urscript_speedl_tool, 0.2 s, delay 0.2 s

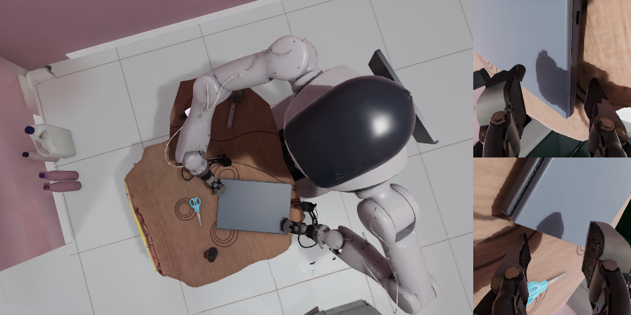R -78 1362 -59, 44 72 -54, 52 -69 -50, 51. L 230 1368 -220, -69 72 11, 71 70 -11, 52. Camera 1398, 0 100 6, 100 0 0

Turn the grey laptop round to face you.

speedl(in_tool([-0.001, 0.014, -0.002, 0.00, 0.00, 0.00]), a=5) # right
rq_move(150) # right
speedl(in_tool([0.006, -0.015, -0.002, 0.00, 0.00, 0.00]), a=5) # left
rq_move(145) # left
